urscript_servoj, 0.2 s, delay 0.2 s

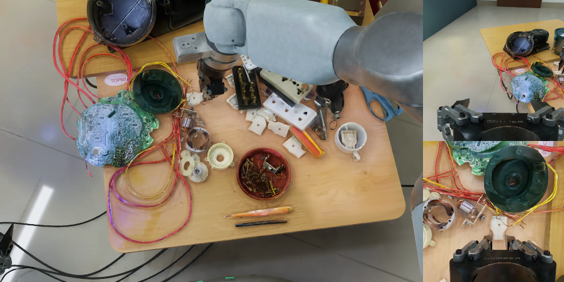R joints 20 80 -96 50 45 -18 -43, 550 -34 14, -2 17 -98, 99 12 0, 21. L joints 108 -78 -74 -135 -15 34 41, 300 347 249, 79 -18 -59, -25 -97 -4, 104. Camera 132 8 1073, 28 -4 -96, -14 -99 0
servoj([0.3446, 1.4030, -1.6724, 0.8796, 0.7813, -0.3171, -0.7583]) # right
rq_move(202) # right
servoj([1.8849, -1.3591, -1.2854, -2.3608, -0.2635, 0.5883, 0.7155]) # left
rq_move(0) # left

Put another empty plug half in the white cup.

servoj([0.3515, 1.3744, -1.6774, 0.8935, 0.7742, -0.3009, -0.7609]) # right
rq_move(236) # right
